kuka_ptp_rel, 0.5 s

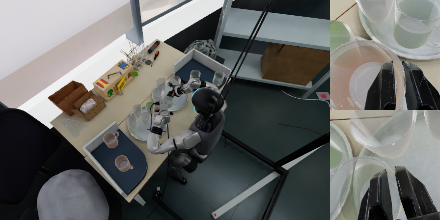R joints -47 -51 21 -16 98 60 -43, 343 -100 107, 68 29 -67, 37 -93 -2, 9. L joints -59 57 -33 -33 -108 59 39, 280 23 140, 54 -56 -62, -72 -69 -1, 9. Camera -148 498 1164, 34 -39 -85, -76 -65 0

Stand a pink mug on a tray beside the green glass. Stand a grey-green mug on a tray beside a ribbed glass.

R: PTP_REL {A1 3.31, A2 3.10, A3 -1.83, A4 0.03, A5 -5.92, A6 1.01, A7 2.39}
R: GRIP(0.0)
L: PTP_REL {A1 5.84, A2 -1.73, A3 -1.67, A4 0.06, A5 10.24, A6 -1.70, A7 -4.94}
L: GRIP(0.0)
